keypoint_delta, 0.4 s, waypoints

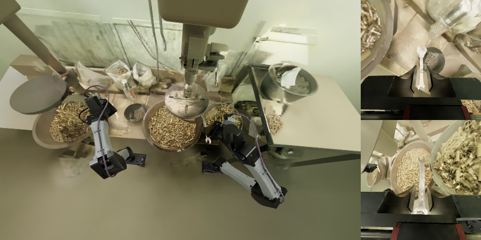R 192 634 274, -33 48 81, 87 50 6, 33. L -431 717 440, -24 62 75, 81 -29 50, 28. Camera 939, 4 89 46, 100 -5 0

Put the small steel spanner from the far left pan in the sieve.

R367587504520468516456445512 L553556570525520481564497522
